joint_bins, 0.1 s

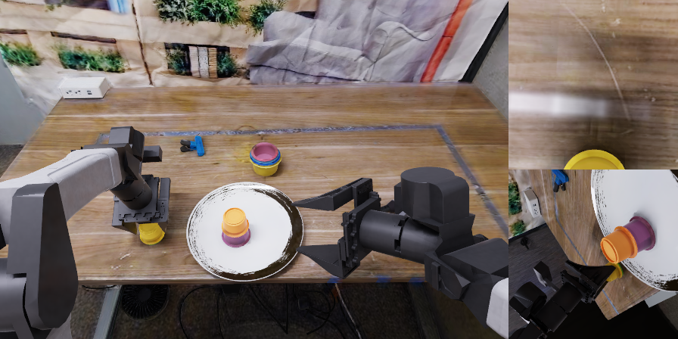R joints 17 67 42 -7 -30 94, 285 -35 202, 57 69 -45, -54 -11 -84, 74. L joints 3 114 83 -41 0 0, 402 272 32, 32 2 -95, 5 -100 -1, 61. Camera 4 36 626, 70 0 -72, -2 -100 -2

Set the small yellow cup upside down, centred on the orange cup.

128 128 128 128 128 128 255 128 128 128 128 128 128 211
